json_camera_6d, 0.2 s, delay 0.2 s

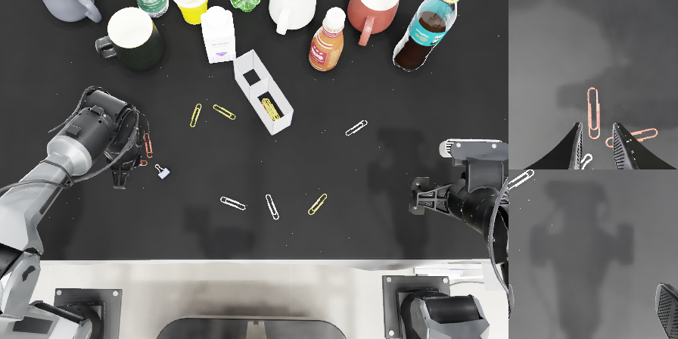R 302 27 757, 1 -18 98, 100 0 -1, 98. L -228 -25 877, -11 21 97, 4 -97 22, 20. Camera 893, 0 -24 -97
{"right": {"position": [0.302, 0.027, 0.757], "rotation": [0.000, -0.983, -0.183, 1.000, 0.001, -0.007], "gripper": 0.098}, "left": {"position": [-0.228, -0.025, 0.877], "rotation": [-0.994, -0.061, -0.095, 0.039, -0.975, 0.219], "gripper": 0.020}}

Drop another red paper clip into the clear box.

{"right": {"position": [0.303, 0.026, 0.757], "rotation": [-0.001, -0.983, -0.184, 1.000, 0.001, -0.007], "gripper": 0.098}, "left": {"position": [-0.228, -0.021, 0.880], "rotation": [-0.994, -0.041, -0.098, 0.017, -0.972, 0.233], "gripper": 0.020}}
